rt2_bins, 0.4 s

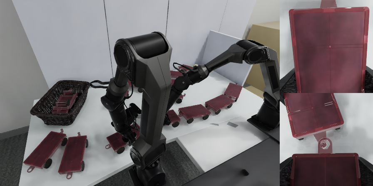R 196 193 58, 5 57 -82, 99 -12 -2, 75. L 180 318 37, 2 -15 -99, -99 -17 0, 75. Camera -229 435 569, 74 -33 -58, -41 -91 0

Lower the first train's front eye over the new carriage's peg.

0 128 128 125 128 128 128 98 128 128 128 128 128 128 97
